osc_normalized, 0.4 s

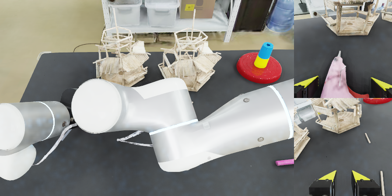R 590 45 72, 58 -27 -77, -57 -80 -16, 23. L 627 265 16, 66 -24 -71, -35 -94 0, 85. Camera 94 41 690, 67 2 -74, 0 -100 -2

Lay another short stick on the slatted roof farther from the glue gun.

[-0.171, -0.204, -0.081, -0.169, 0.028, -0.242, 0.43, 0.000, 0.000, 0.000, 0.000, 0.000, 0.000, -1.00]
